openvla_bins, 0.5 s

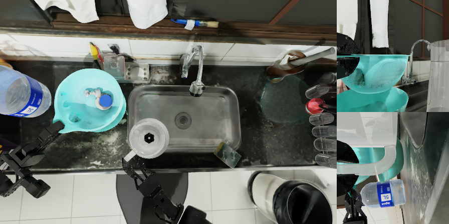R -160 180 691, -68 -72 15, -72 62 -29, 17. L -364 47 599, 68 -71 17, -8 16 98, 3. Camera 856, 9 -17 -98

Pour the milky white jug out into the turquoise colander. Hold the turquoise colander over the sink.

84 143 133 132 134 123 0 128 128 128 128 128 128 0
